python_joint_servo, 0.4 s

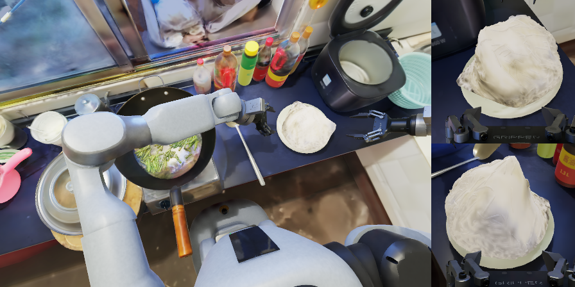R joints -147 15 90 77 45 12 -69, 316 -548 132, 43 57 -70, 81 -58 3, 79. L joints 157 81 -94 -82 -67 11 24, 413 -267 137, -8 -73 -68, -95 25 -16, 81. Camera 175 46 886, 28 -8 -96, -27 -96 0
right.servo_j([-2.569, 0.268, 1.571, 1.352, 0.792, 0.210, -1.203])
right.gripper.move(0.079)
left.servo_j([2.734, 1.413, -1.640, -1.431, -1.176, 0.197, 0.415])
left.gripper.move(0.081)

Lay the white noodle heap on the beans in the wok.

right.servo_j([-2.573, 0.248, 1.542, 1.322, 0.816, 0.206, -1.193])
right.gripper.move(0.080)
left.servo_j([2.757, 1.440, -1.632, -1.394, -1.166, 0.184, 0.415])
left.gripper.move(0.080)
